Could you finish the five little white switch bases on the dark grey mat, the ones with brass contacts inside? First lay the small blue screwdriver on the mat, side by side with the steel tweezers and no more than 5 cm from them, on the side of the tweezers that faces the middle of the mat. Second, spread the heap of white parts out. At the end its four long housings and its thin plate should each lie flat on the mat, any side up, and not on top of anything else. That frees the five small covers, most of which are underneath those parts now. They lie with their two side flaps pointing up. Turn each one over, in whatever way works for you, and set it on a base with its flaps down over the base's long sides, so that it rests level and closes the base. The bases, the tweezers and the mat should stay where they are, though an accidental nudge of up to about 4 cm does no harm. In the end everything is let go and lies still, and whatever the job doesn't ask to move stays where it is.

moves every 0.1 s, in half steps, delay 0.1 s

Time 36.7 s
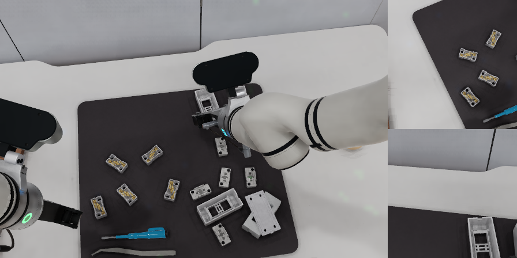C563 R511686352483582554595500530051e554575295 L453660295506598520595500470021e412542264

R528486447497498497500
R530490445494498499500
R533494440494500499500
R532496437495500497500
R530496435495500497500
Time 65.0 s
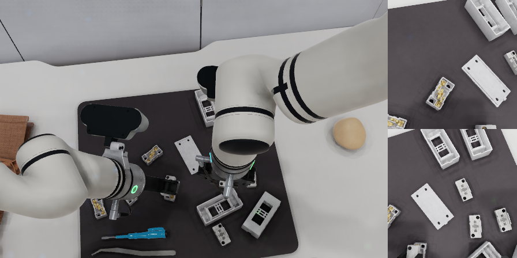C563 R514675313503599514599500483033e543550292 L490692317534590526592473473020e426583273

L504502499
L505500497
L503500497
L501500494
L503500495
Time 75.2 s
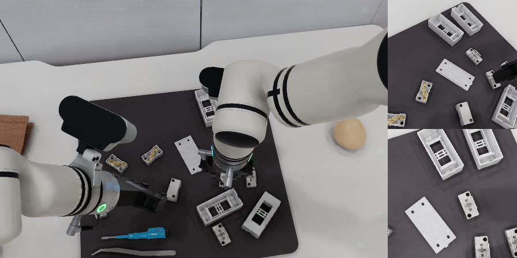C563 R515686321503599515599500484033e544563293 L485669306537589528583482447030e413565268

R503532507 L490482492503506503500
R502526502 L495490497
R502522500 L498496502
R502520498
R502518498
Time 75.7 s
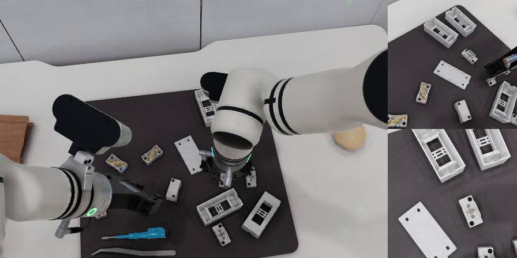C563 R516693323503599515599500484033e545571293 L484666304537589528581484444030e411562267

R502516500
R500514500
R500514498
R501510496498502500467
R501506496498502500467
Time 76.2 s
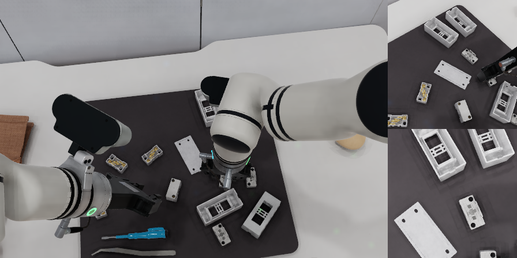C563 R516696323503599514599500484027e545574292 L483666304537589528581484444030e411561267

R500502498500500502480
R500502498500500502481
R500500500500500500481
R500502500500500500481
R500502498
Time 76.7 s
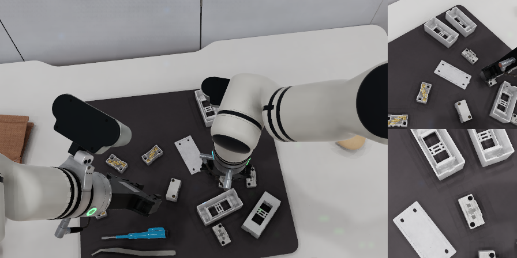C563 R516696323503599514599500483020e545575292 L483666304537589528581484444030e411561267

hold
hold
hold
hold
R498482498 L497494495503500495500
R498466498498500502490 L493488492507500487500
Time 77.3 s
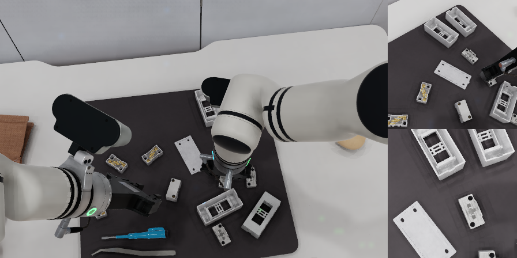C563 R516696323502599514599500483020e546574292 L483666304537588529581484443030e410561266

R488452497497500512490 L486480489509500479500
R482448496496502520490 L481476486509500475500
R472460488492500527490 L479472485510500473500
R468472487489500532490 L477472483512500472500
R474482478486502536490 L479472485512500472500
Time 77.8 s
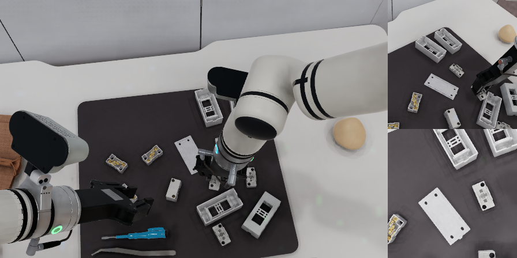C563 R510687318487599508598514485020e554566296 L481659301555576535575474440030e400562254

R478482479486504536490 L479476485510500472500
R480474477484504535490 L496474491512500472519
R482468478484504535490 L508474491512500472519
R490464479485506534490 L524474491510500472512
R491462476485506534490 L530476492512502472500
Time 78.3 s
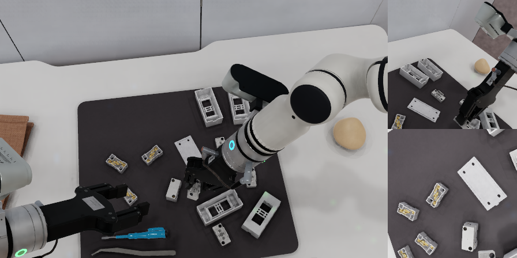C563 R501679311455589495588544482020e576572297 L481652298572556541567463435048e395564243

R493458476485504534490 L536474493513502470500
R495456474483502533490 L534474495513500470500
R499450477483502533490 L532472493513502470500
R503444478481504533490 L529472490511502470500
R507440479483504533490 L521472486510502472500
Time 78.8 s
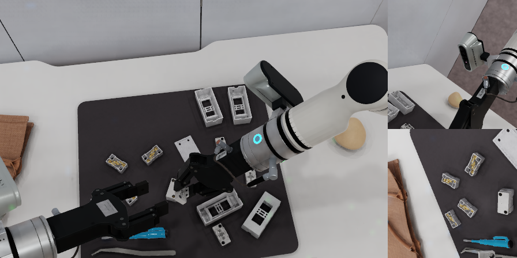C563 R496665305429569485570567475020e593583290 L489645297584531545554455429048e396576240

R506436481483502533490 L516470485512502472500
R506466489488502520490 L508482490508500483500
R508462490490502518490 L506484489506500483500
R505440485488500528490 L507474485509502477500
R508456491491500521490 L507482487508502483500
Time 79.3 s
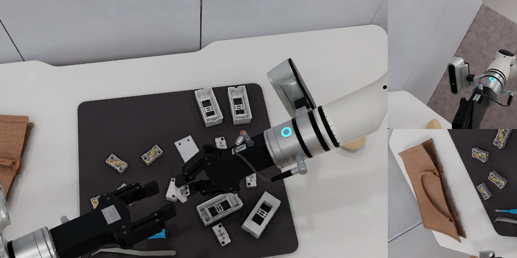C563 R496650302414547479551579467020e600589283 L492638294588510546544451425048e398585237

R514462493490500518490 L506482489505502485500
R516438491488500526490 L507476487509502479500
R515448495489500522490 L507480487508500481500
R516458493492500519490 L506488491504500489500
R513456495492500519490 L503490495504500493500
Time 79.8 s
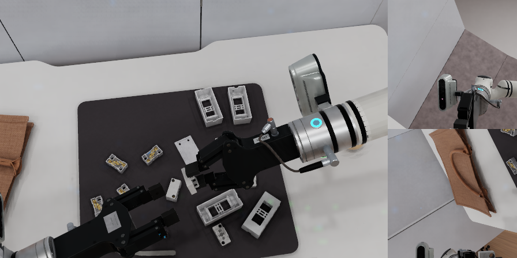C563 R500637300407527476535585461020e603593279 L493633291589493545536450421048e401593236

R513462497492500517490 L503492497504500493500
R509470498493500513490 L503494495501500494500
R507478497496500509490 L501496496501500496500
R507482497496500507490 L500496498
R504484499497500505490
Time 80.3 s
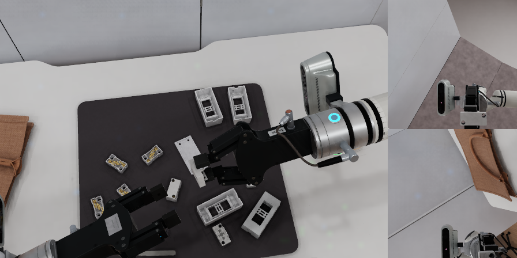C563 R502629299404514474524587456020e603595277 L494631290589489545534450420048e403595236

R504484499497500505490
R504486499499500506490
R504488499499500506490
R504486499497500505490
R502490498
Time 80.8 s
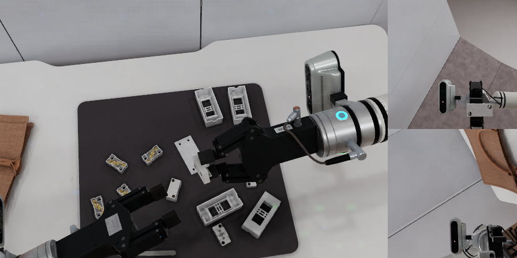C563 R503625299404509474520587455020e604595276 L494631290589489545534450420048e403595236

hold
hold
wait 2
L508490510
L516480520
L524468530
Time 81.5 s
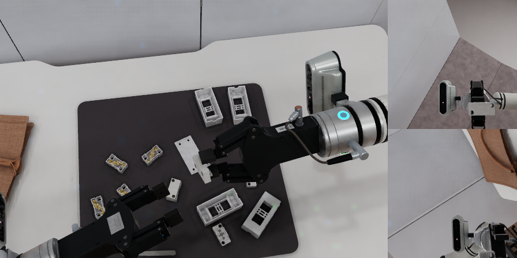C563 R503624299404507474519587454020e604595276 L495630291589488545533450420048e403595236

L529466535500502498500
L527474526
L519488516
L514494509
L512496509
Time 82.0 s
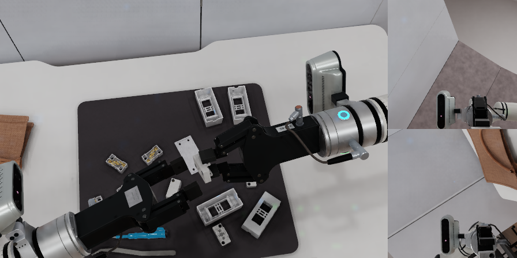C563 R503624299404508474519587454020e604595276 L501624297589487544532449420048e403593240

L511496506
L511498506
L512498509
L509498506
L503498503502498500460
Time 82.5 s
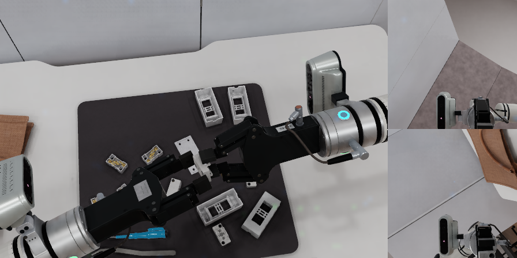C563 R503624299404508474519587454020e604595276 L503624298589487544532449420048e404594241

L502500502502498500460
L500500502500500500463
L500500502498500500465
L500500502500500502465
L500502502500500502465
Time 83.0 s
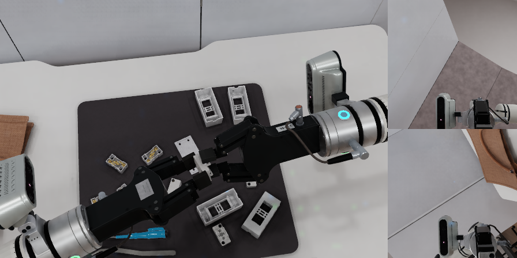C563 R503624299404508474519587454020e604595276 L504623299589487544532450420035e404594241

hold
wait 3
R500500500500500500517
R500500500500500500517
R500500500500500500514
hold
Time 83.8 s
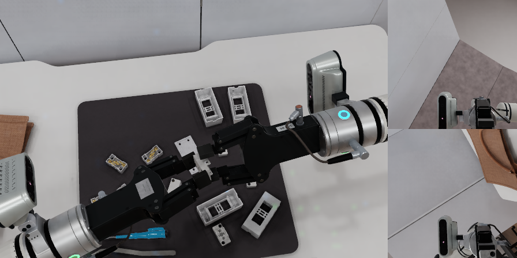C563 R503624299404508474519587454034e604595276 L504624299589488544533450420035e404594242

hold
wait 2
R514502503 L493502496
R530504504502498498500 L484506497500500502490
R533522499508498491500 L479526504496498511490
R526536491514496485500 L477542511492496519490
